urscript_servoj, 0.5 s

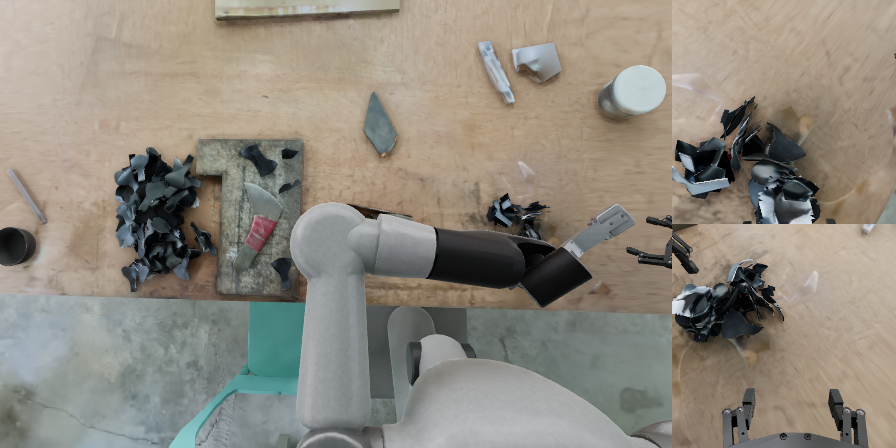R joints -50 57 51 -103 27 17 74, 299 -402 134, 39 58 -71, 82 -57 -3, 69. L joints -80 0 96 -98 -143 36 61, 257 -176 102, 8 -33 -94, -78 -60 15, 69. Camera 301 192 855, 4 8 -100, -1 -100 -8
servoj([-0.8640, 0.9976, 0.8861, -1.8023, 0.4626, 0.3050, 1.2910]) # right
rq_move(0) # right
servoj([-1.4019, 0.0009, 1.6801, -1.7070, -2.4960, 0.6329, 1.0670]) # left
rq_move(3) # left

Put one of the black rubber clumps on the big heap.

servoj([-1.3315, -0.0268, 1.6924, -1.6455, -2.4204, 0.6467, 1.0384]) # left
rq_move(1) # left
